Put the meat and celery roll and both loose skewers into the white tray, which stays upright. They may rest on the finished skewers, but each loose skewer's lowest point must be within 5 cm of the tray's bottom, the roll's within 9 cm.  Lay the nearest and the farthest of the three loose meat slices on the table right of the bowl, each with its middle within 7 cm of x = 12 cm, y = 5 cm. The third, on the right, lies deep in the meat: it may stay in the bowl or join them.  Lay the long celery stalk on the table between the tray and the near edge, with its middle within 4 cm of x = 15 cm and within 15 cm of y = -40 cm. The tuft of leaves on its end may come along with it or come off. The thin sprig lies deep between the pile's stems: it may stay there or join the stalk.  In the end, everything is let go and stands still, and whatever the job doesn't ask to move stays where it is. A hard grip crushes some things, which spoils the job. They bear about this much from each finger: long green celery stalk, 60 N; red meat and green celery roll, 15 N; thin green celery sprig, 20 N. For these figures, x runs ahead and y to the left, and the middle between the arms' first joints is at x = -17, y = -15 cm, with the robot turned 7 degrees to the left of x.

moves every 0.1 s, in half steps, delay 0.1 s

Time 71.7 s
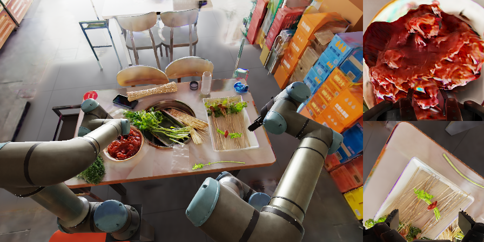C556 R585700383483597520424500435087 L409751395526597498404526507040

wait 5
L496484499
L492468499
L494434499
L496412499
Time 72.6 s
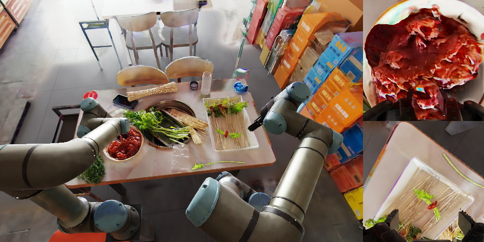C556 R586700383483597520424500435087 L408746394526597497404526507040

L542428476
L586462455
L626496435
L632502434
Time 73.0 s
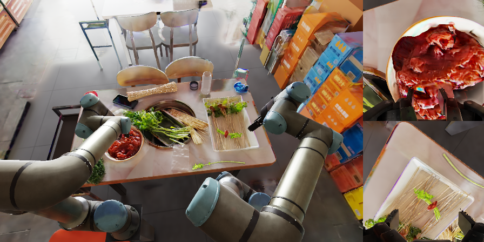C556 R586700383483597520424500435087 L421737388526597498404526507040

L635506431
L635506431
L635512431
L633516432
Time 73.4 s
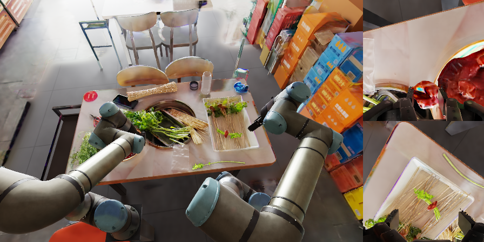C556 R586700383483597520424500435087 L445739375526597498404526507040

L613536441
L593550454
L564572468
L549580475
